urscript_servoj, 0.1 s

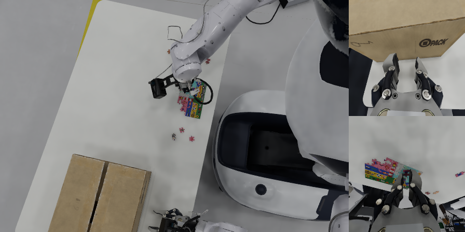R joints -31 -60 21 -87 -39 29 75, 333 -137 33, -1 1 -100, 40 -92 -1, 12. L joints 88 -26 -54 -104 36 31 23, 351 340 113, 92 -5 -38, -10 -99 -11, 41. Camera 310 204 968, 4 -23 -97, -99 -16 0
servoj([-0.5462, -1.0500, 0.3673, -1.5200, -0.6846, 0.4975, 1.3018]) # right
rq_move(226) # right
servoj([1.5403, -0.4573, -0.9368, -1.8172, 0.6291, 0.5326, 0.4072]) # left
rq_move(158) # left

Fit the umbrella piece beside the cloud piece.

servoj([-0.5943, -1.2193, 0.4336, -1.4123, -0.6915, 0.8368, 1.2780]) # right
rq_move(234) # right
rq_move(156) # left
